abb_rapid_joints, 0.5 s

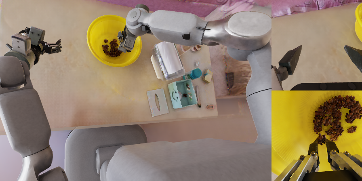R joints -161 -84 82 59 -11 9 -47, 569 -31 61, 20 -5 -98, 27 96 0, 17. L joints 65 -78 -48 -93 11 28 43, 532 321 133, 77 -25 -59, -31 -95 1, 88. Camera 151 200 850, 17 -34 -92, -7 -94 33
T_ROB_R: MoveAbsJ [-160.8,-83.6,82.2,58.6,-10.8,8.6,-46.6], vmax, fine, tool0;
T_ROB_R: g_MoveTo 17.0;
T_ROB_L: MoveAbsJ [64.6,-78.3,-48.1,-92.7,11.0,27.9,42.6], vmax, fine, tool0;
T_ROB_L: g_MoveTo 88.2;

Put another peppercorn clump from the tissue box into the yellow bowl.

T_ROB_R: MoveAbsJ [-162.4,-84.8,81.9,56.3,-11.2,8.8,-45.8], vmax, fine, tool0;
T_ROB_R: g_MoveTo 38.4;
